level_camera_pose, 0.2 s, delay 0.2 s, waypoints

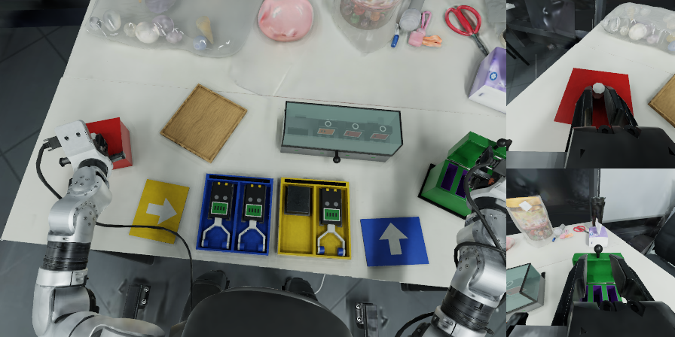R 428 534 220, 47 18 86, 88 1 -48, 31. L -325 618 293, -32 48 82, 93 0 36, 16. Camera 692, 0 94 35, 100 0 0
R607633305547518586588501452031 L419654323468548582593500536016

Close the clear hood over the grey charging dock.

R608632305548517586587501451032 L419654323468548581593500537000
